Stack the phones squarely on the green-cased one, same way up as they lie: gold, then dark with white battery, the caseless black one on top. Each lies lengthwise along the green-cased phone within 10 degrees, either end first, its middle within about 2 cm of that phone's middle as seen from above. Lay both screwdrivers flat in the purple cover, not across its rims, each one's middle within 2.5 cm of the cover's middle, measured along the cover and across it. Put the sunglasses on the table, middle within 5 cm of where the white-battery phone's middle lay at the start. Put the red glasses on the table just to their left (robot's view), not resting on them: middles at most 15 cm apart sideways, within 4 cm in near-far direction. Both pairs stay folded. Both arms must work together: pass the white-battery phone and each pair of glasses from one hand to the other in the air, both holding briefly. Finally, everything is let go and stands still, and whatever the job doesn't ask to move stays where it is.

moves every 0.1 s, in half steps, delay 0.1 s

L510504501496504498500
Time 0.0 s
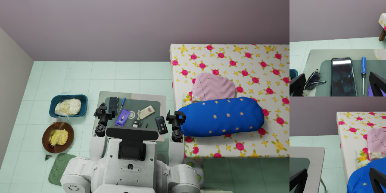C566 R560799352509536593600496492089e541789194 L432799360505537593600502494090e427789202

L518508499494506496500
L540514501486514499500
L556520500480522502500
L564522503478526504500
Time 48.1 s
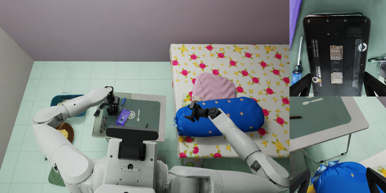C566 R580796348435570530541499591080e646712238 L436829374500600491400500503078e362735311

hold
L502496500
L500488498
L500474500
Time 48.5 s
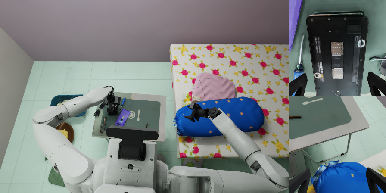C566 R580796348435570530541499591080e646712238 L437829375500600491400500503085e362735311

L500462498
L496466500
L490474505
L492490501
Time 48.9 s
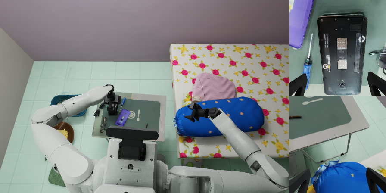C566 R580796348435570530541499591080e646712238 L438823375500600492400501504085e361733312

L492498499
L496500496
L496500496
L496502496
L494500496
L496500498
L496502498
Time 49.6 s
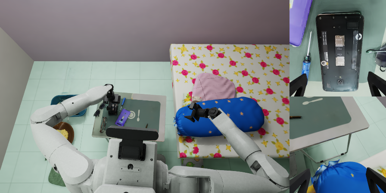C566 R580796348435570530541499591080e646712238 L438822375500600492400500503085e361733311

hold
hold
L510500505502504500495
L523498510502508500495
L548502520504516498481
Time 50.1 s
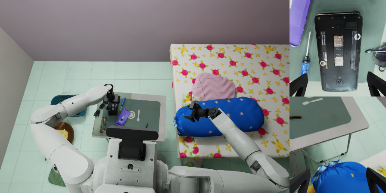C566 R580796348435570530541499591080e646712238 L437822375499600492400500504082e362733312

L569506531508522497484
L568506527508520497493
L560510520504516498487
L545516517504514498487
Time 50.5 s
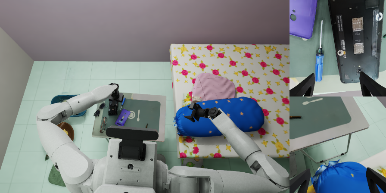C566 R580796348435570530541499591080e646712238 L447823380499600496401500517060e368735317

L536518519504512500493e530502524
L531514512502510498500e524498522
L525508512502508500500
L525500516504506498500
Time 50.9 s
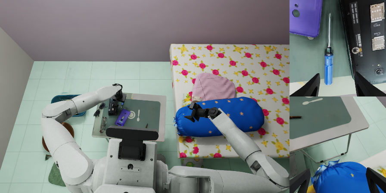C566 R580796348435570530541499591080e646712238 L452827382499600498403500524049e372736320

L523502512502506498500
L519506507
L519508507502504498500
L520510504502506498500
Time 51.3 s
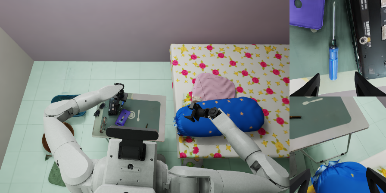C566 R580796348435570530541499591080e646712238 L455828384500600499404500526049e375737322

L516508503
L512506499
L508502499
L506502500e502494506
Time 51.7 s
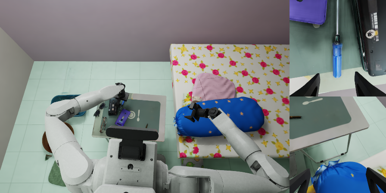C566 R580796348435570530541499591080e646712238 L457828386500600500404500528049e376737322

L506502498
L506500500
L508494505
L504498502
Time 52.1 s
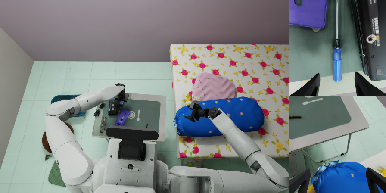C566 R580796348435570530541499591080e646712238 L457829385500600500404500529049e376737323

hold
hold
hold
L498506500
L496510502
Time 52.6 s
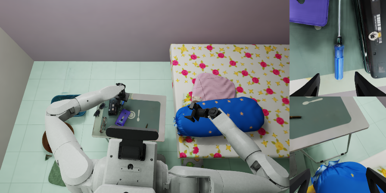C566 R580796348435570530541499591080e646712238 L457829385500600500404500529049e377737323

L496522502
L496532502
L500538498
L501540492
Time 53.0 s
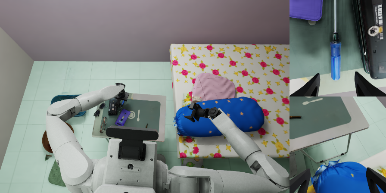C566 R580796348435570530541499591080e646712238 L457832387501600501404500529049e378738323

L501532492
L502524496
L502514498
L500510498
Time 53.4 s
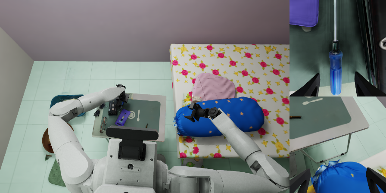C566 R580796348435570530541499591080e646712238 L457837387500600500404500529049e379740323

L502506496500502500460
L500506496500502500460
L502504494498500500467
L500504494498500500486
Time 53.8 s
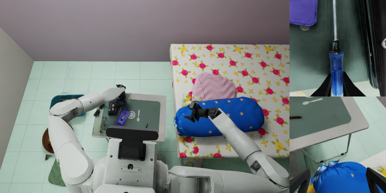C566 R580796348435570530541499591080e646712238 L457838387501600501404500529016e379741323

L500504496500500500487
L500504498500500500487
L500494496
L500486496
L498470500
L498452504
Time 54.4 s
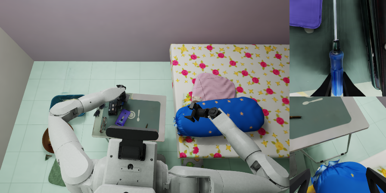C566 R580796348435570530541499591080e646712238 L458837385501600500404501529015e379740323

L493454509
L491460515
L495476512
L496488506
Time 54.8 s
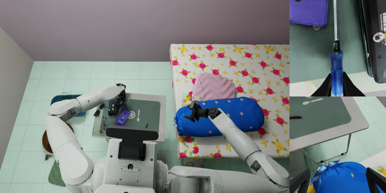C566 R580796348435570530541499591080e646712238 L458831385501600500404501529015e377738323

L496494504
L496494504
L496494504
L496496504
L496496504
L498498502
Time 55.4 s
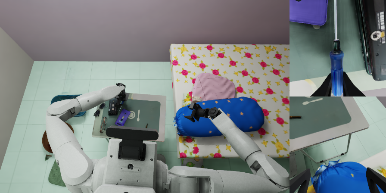C566 R580796348435570530541499591080e646712238 L457830386501600500404501529015e377738323

hold
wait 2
L501498488500502500490
L502498476500504500490
L504498452500508500490
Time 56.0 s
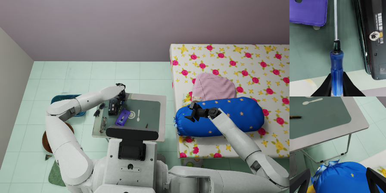C566 R580796348435570530541499591080e646712238 L458830384501600500405501530015e376737323

L503500432500512502490
L502500442500510500490
L499504440498508500490
L501502436500510500490
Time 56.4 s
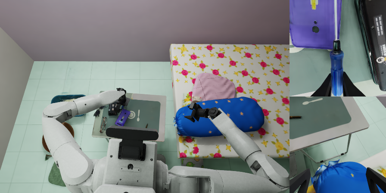C566 R580796348435570530541499591080e646712238 L459828374501600500407500537015e372736320

L503500434500510500490
L504510442498508500490
L501514454498506500490
L501514464500506500490e490518479
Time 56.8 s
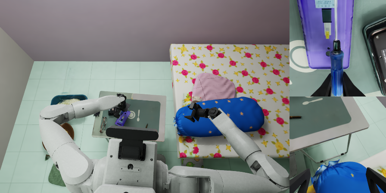C566 R580796348435570530541499591080e646712238 L460829362500600500410500543015e368737316

L500510478e493516483
L499518484
L497522490
L500520496
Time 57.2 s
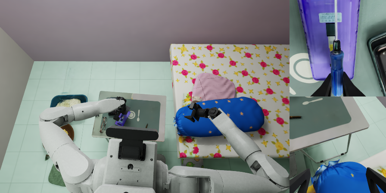C566 R580796348435570530541499591080e646712238 L459831358500600500411500545015e368739314

L502516498
L504518496
L506518496
L506518496
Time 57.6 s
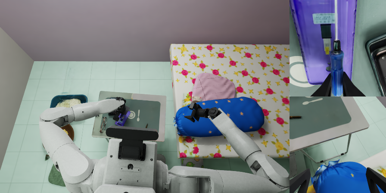C566 R580796348435570530541499591080e646712238 L458833359500600500410500544015e368740313

L508514493
L506512496
L506508498
L506506498
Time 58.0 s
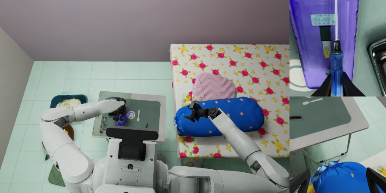C566 R580796348435570530541499591080e646712238 L458835359500600500410500544015e368741313

L506504496
L506504496
L506504496
L504502498
hold
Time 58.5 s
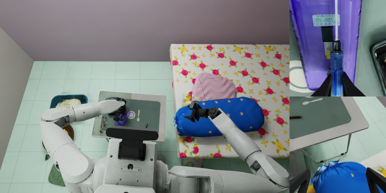C566 R580796348435570530541499591080e646712238 L459836358500600500410500545015e368741313

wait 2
L498500500
L498502500500498500490
L496504498
L496504498500496500490
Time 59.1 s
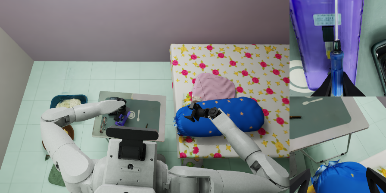C566 R580796348435570530541499591080e646712238 L459836358500600500410500544015e369741313

L496504498500496500514
L498502498500498500513
L498500500500500500510
hold
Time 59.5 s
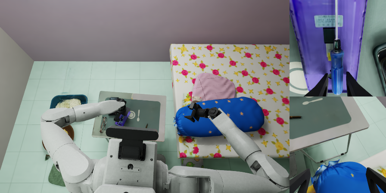C566 R580796348435570530541499591080e646712238 L459837358501600500410500543026e369742313

L498492500
L498486500
L498472502
L498460502
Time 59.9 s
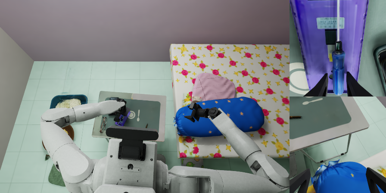C566 R580796348435570530541499591080e646712238 L459836357500600499410501543026e368741313

L496460506
L497470508
L496486504
L496494500
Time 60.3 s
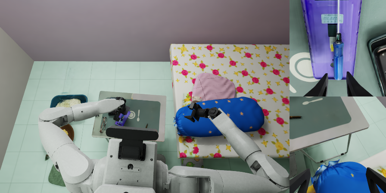C566 R580796348435570530541499591080e646712238 L459830358501600500410501543026e367739313

L496498500
L496498500
hold
L496498502
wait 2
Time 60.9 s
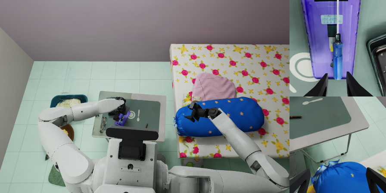C566 R580796348435570530541499591080e646712238 L459830358501600500410501543026e367739313

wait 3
L511500491
L521500482
L544500467500498500500
L561502455
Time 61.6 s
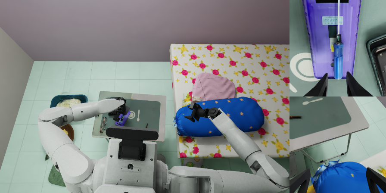C566 R580796348435570530541499591080e646712238 L459829357499600501409499542026e367739314

L563502455498500496500
L563504453498500496505e530540500
L559506453500498500505e532544496
L562508447
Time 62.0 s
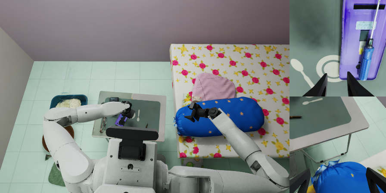C566 R580796348435570530541499591080e646712238 L470828350499600502409499540029e372744315

L568508441496500498500
L572502444
L567502453500498498500e542546495
L566502451e543552489
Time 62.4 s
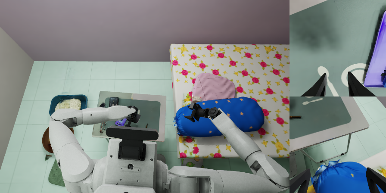C566 R580796348435570530541499591080e646712238 L481829341499600501408499539030e379750316

L568508441498498498500
L566508441
L544502467
L536500475498500498506
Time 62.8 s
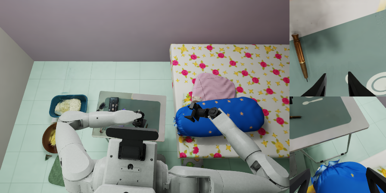C566 R580796348435570530541499591080e646712238 L492830331499600500407499538030e387757315

L532502475500498498506
L534502475e526524494
L536500473498498498500
L530502476
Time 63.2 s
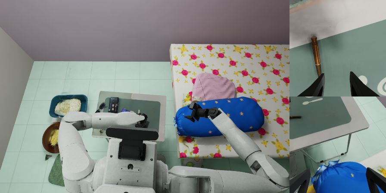C566 R580796348435570530541499591080e646712238 L497829328500600501407499537036e391760315

L523502484
L517502489
L515502489
L517502487
